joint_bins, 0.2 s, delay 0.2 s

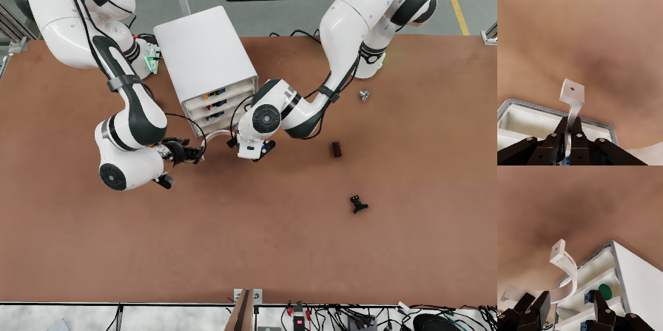R joints 17 32 7 -85 27 92 46, 490 -177 208, -54 31 -78, -49 -87 0, 54. L joints -34 37 -14 -86 -17 119 -79, 434 -29 156, -29 -26 -92, 67 -74 0, 8. Camera 859 32 1049, -33 -2 -94, 0 100 -2

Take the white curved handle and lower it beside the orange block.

128 128 128 128 128 128 128 153 128 128 129 128 128 128 128 1
